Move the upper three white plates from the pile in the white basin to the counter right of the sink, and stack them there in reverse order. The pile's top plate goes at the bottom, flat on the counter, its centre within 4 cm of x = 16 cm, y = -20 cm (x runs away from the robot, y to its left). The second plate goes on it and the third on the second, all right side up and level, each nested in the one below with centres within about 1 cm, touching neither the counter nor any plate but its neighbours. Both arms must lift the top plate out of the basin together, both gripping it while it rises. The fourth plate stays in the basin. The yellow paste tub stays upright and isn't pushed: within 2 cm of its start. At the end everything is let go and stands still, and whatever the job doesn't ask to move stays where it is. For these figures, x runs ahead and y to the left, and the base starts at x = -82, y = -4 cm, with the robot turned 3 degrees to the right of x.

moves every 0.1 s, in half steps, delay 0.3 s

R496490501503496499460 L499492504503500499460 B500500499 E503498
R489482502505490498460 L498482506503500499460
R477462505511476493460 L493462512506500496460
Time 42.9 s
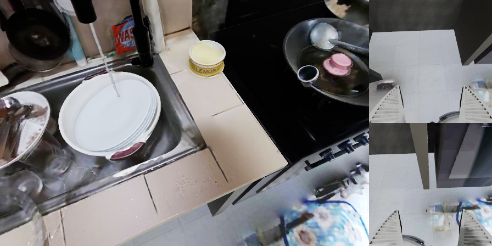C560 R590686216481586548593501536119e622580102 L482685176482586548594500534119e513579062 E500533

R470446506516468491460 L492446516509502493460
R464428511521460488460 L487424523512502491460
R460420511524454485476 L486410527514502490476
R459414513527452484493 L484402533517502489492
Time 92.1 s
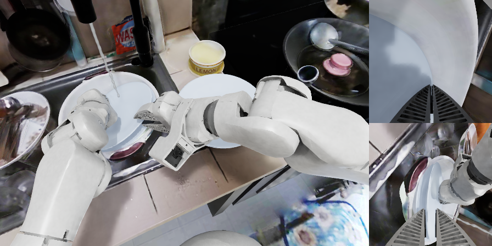C560 R469611317435565540439424524020e600570243 L433634350477563574450427547001e445555207 E500533

R487502508 L498440459
R494502504498500499480 L489422441
R500502500500500500480 L487412429
R503504497499500502495 L483408424
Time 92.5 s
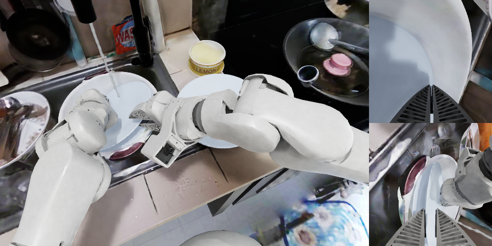C560 R465614319436566539438425525020e595569244 L435629346478564573449428548001e442556202 E500533

R503504497 L482408421e460490433
R503498497 L483420430e465486443
R501488498 L491436437
R503474497 L492456457
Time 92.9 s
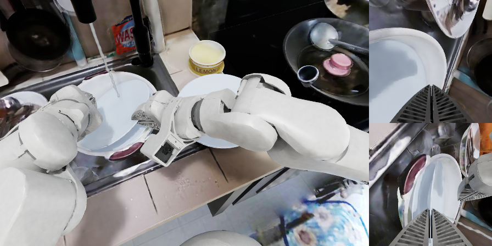C560 R465614320436566540438425525003e595569244 L434614335478564573449429548001e435555192 E500533

R509460499500504506497 L493470472
R523448495502510518497 L497488486
R539450486504514525497 L496496494e484478498
R566462477504520529497 Le482478502
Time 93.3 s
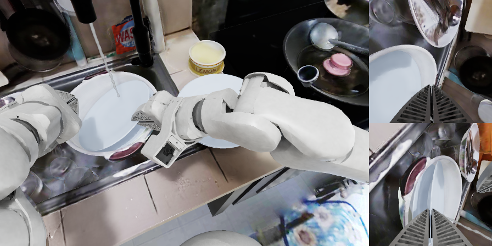C560 R465612319436566539438425524003e597570243 L431600323478564573449428548001e428552183 E500533

R586472474506524532497 L491488501
R607492468506524525497 L497490503
R619504464505524517497 L501496503
R628508463503526510497 L499496502
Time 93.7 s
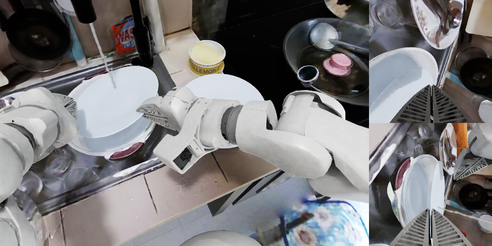C560 R473600317429551549456414526003e608572234 L430600321478565573449429548001e426549182 E500533

R632510465504526508497 Le490484503
R632510465504526506497 Le489484502
R632512465503526503497 L496494501
R625514471503522503497
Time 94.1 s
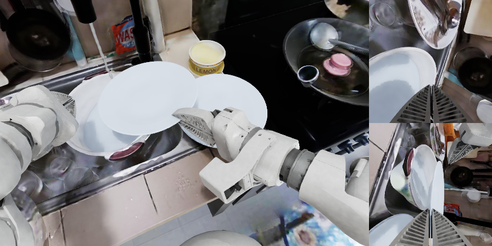C560 R495597311433539563472408528003e626571214 L431599321478565573449429548001e426549182 E500533

R620514480503520503497
R602522484498516499497
R585524488496512499497
R557516495498508499497
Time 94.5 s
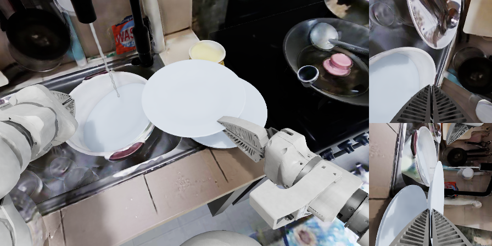C560 R519597307443533575480406527003e640563199 L430598322478564573449428547001e425547183 E500533

R538512495
R520504499 Le494490500
R509500499 Le494490500
L496496501
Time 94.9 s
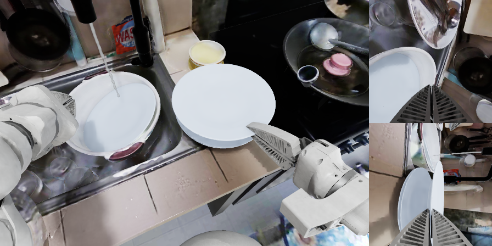C560 R533600305448534578482406529003e648556194 L430598321478564573449428548001e425547183 E500533

R504496501
R504496501
R503496503
hold
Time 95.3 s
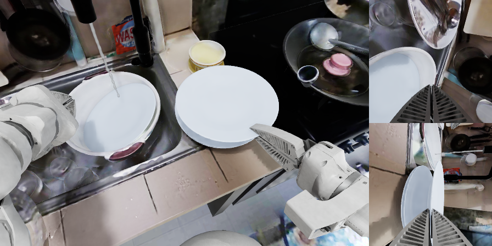C560 R535601305448535578482406530003e649554193 L430598321478564573449428548001e424546183 E500533

hold
hold
hold
hold
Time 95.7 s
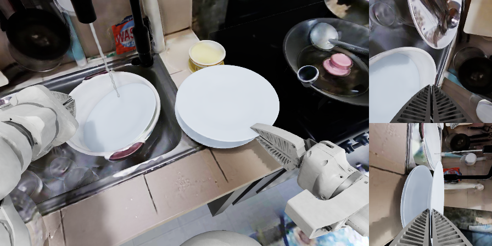C560 R535601305448535578482406530003e649554193 L430599321478564573449428548001e424546183 E500533

R499508504
R495514507502502501497
R491532514
R486538521504498501497
R486536522
R486536516502498501497
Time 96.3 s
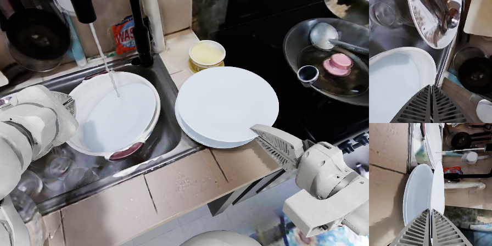C560 R535604306449535579483406530003e648555193 L430599321478564573449428548001e424546183 E500533

R490526511
R492520505
R494514500
R494510500
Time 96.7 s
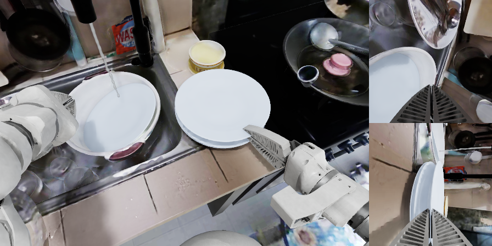C560 R534611310449533579483406528003e644559193 L430599321478564573449428548001e424546183 E500533

R493496502497500497517
R490484503493502495517
R493486502479502486515
R496498499468500478500
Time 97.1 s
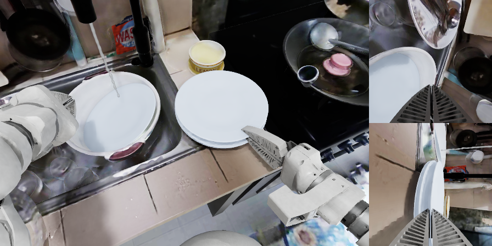C560 R534613311449532579483405528003e643561193 L430599321478564573449428548001e424546183 E500533

R497494501466498477500
R499492504467500480500
R503486499481500487500
R502480494
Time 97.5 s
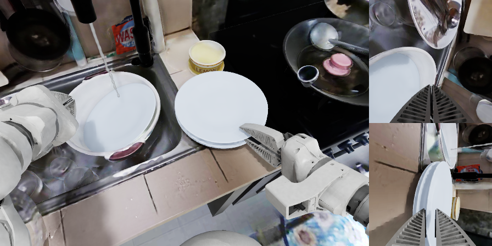C560 R533613310454552572473415544018e642561201 L430599321478564573449428548001e424546183 E500533

R507492486
R512502483
R514502486
R514502486
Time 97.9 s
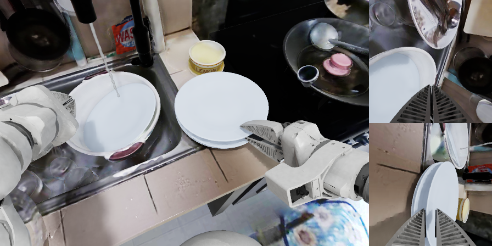C560 R533611309458563565467422553019e641562209 L430599321478564573449428548001e424546183 E500533

R512496485
R512492483
R510494489
R506502494
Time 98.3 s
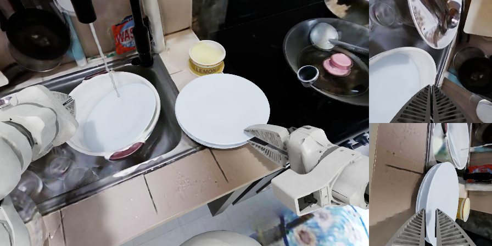C560 R535610306458563565466422553019e643560208 L430599321478564573449428548001e424546183 E500533

R504502499
hold
hold
R503502499
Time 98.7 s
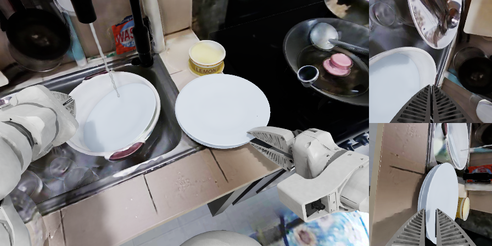C560 R536609304458563565466422553020e645558207 L430599321478564573449428548001e424546183 E500533

hold
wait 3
R497506501491500495500
R495508507483500489500
R491498520481500489500
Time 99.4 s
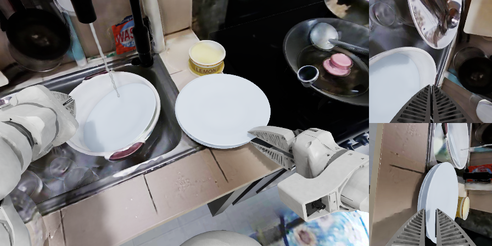C560 R536609304459563565466422553020e644559208 L430599321478564573449428548001e424546183 E500533

R490496522479500488500
R488496515479500488500
R486492514483500489500
R490490511489498494500e485482571
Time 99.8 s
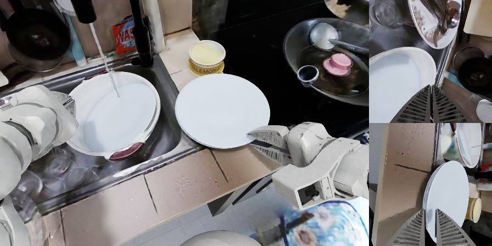C560 R537612304464574556461433563020e640561215 L430599321478564573449428548001e424546183 E500533

R494488511497498497500e505470557
R507486511
R504490499
R503494491e516474521
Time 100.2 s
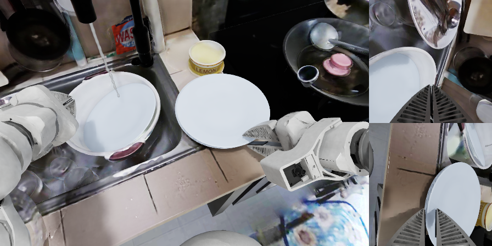C560 R535614304469583547456444570020e633563227 L430599321478564573449428548001e424546183 E500533

R507494488e521468525
R507486505
R501494503
hold
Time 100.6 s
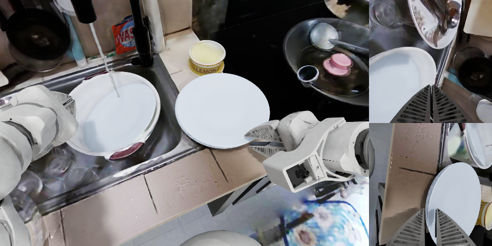C560 R536612304470583547456444570020e636559231 L430599321478564573449428548001e424546183 E500533

hold
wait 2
R499504497
R498506499
R497508501
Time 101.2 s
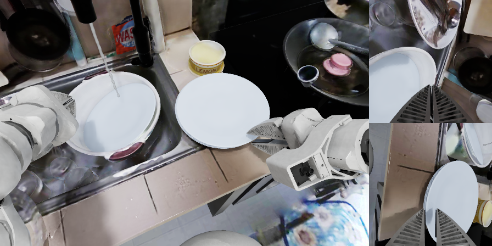C560 R537611304470583547456444570020e637556233 L430599321478564573449428548001e424546183 E500533

R496508505e503484520
R495508509e503480527
R498494523
R500496513
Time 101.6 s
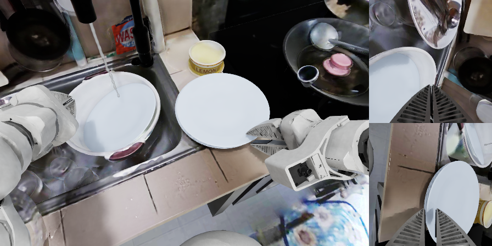C560 R536613303470583547456444570020e637556234 L430599321478564573449428548001e424546183 E500533

hold
hold
hold
R499502504
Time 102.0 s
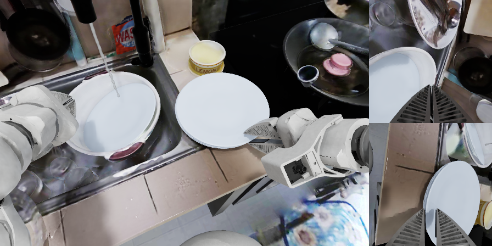C560 R536613305470583547456444570020e637554236 L430599321478564573449428548001e424546183 E500533

R496506505
R496506505
R494506504e500490513
R494506504e501488515
R500500511
R501498509
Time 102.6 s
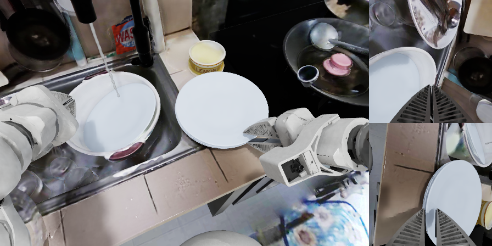C560 R536614306470583547456444570020e637555237 L430599321478564573449428548001e424546183 E500533

R501498504
hold
hold
hold
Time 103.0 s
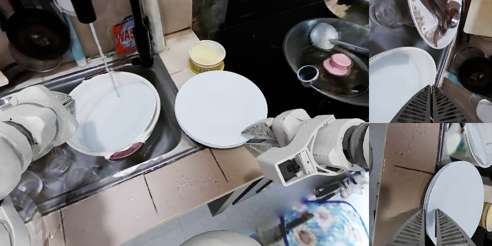C560 R535615306470583547456444570020e637553238 L430599321478564573449428548001e424546183 E500533

hold
R503496497
R507492492
R514482479
R522476470
R526462463
R529450460e531458503
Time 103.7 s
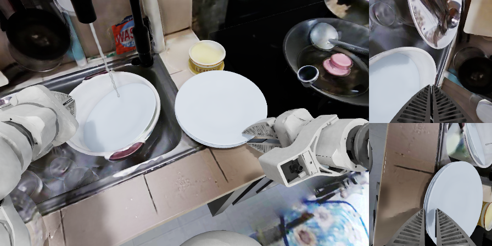C560 R535614305470583547456444570020e638552238 L430599321478564573449428548001e424546183 E500533

R525454466e526462505
R520466475
R512484485
R504492495
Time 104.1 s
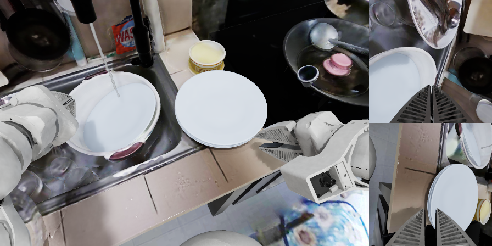C560 R540605299469582548456443570020e643547238 L430599321478564573449428548001e424546183 E500533

hold
hold
hold
hold
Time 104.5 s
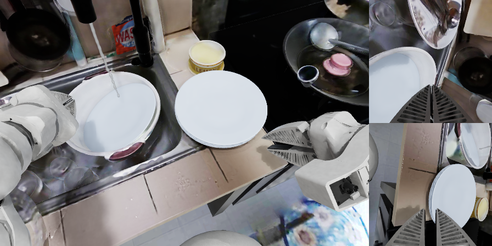C560 R542602297470583547456444570020e645544238 L430599321478564573449428548001e424546183 E500533

hold
hold
hold
hold
hold
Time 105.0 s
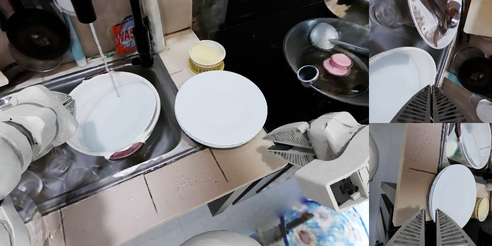C560 R542602296470583547456444570020e645544238 L430599321478564573449428548001e424546183 E500533

hold
hold
hold
hold
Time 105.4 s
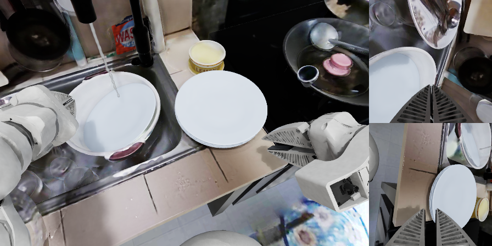C560 R542602296470583547456444570020e645544238 L430599321478564573449428548001e424546183 E500533

hold
hold
hold
hold
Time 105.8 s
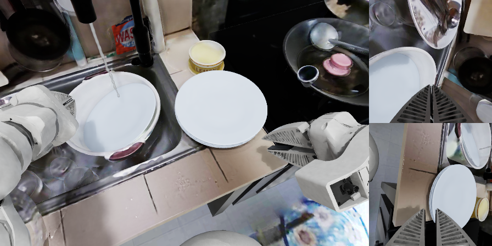C560 R542602296470583547456444570020e645544238 L430599321478564573449428548001e424546183 E500533

hold
hold
hold
hold
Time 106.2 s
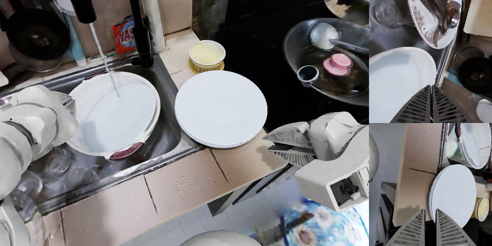C560 R542602296470583547456444570020e645544238 L430599321478564573449428548001e424546183 E500533

done
